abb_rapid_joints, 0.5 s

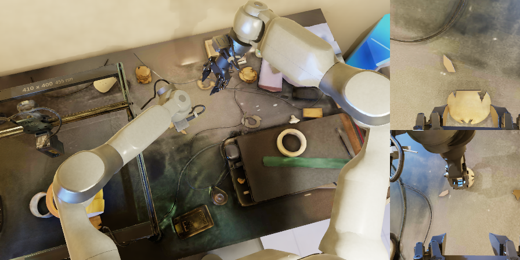R joints 41 57 -92 58 47 -6 -72, 606 -158 197, -6 37 -93, 99 15 0, 58. L joints 156 84 -93 -62 14 -15 59, 583 -6 39, 17 4 -98, -21 98 0, 58. Camera 173 29 1163, 29 -10 -95, -31 -95 0
T_ROB_R: MoveAbsJ [41.2,56.8,-92.0,57.9,46.9,-5.6,-72.4], vmax, fine, tool0;
T_ROB_R: g_MoveTo 58.0;
T_ROB_L: MoveAbsJ [156.2,84.2,-93.5,-61.9,14.4,-15.3,59.1], vmax, fine, tool0;
T_ROB_L: g_MoveTo 57.6;

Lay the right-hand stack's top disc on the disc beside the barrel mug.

T_ROB_R: g_MoveTo 58.9;
T_ROB_L: MoveAbsJ [145.9,75.2,-98.3,-76.4,4.7,-16.7,68.5], vmax, fine, tool0;
T_ROB_L: g_MoveTo 50.6;
